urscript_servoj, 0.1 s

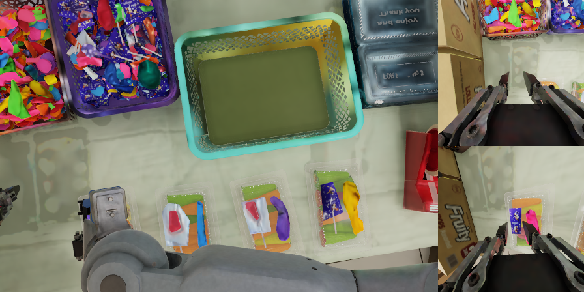R joints 1 87 -54 77 147 -13 64, 448 225 61, 9 38 -92, -4 -92 -39, 33. L joints -47 -30 103 -92 -131 39 -26, 548 342 122, 30 -6 -95, -5 -100 5, 29. Camera 506 -12 783, 7 -1 -100, -19 -98 0
servoj([0.0118, 1.5172, -0.9408, 1.3388, 2.5681, -0.2304, 1.1107]) # right
rq_move(171) # right
servoj([-0.8155, -0.5219, 1.7893, -1.6040, -2.2794, 0.6868, -0.4624]) # left
rq_move(181) # left

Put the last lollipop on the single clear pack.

rq_move(154) # right
servoj([-0.8167, -0.5226, 1.7910, -1.6040, -2.2799, 0.6860, -0.4616]) # left
rq_move(182) # left
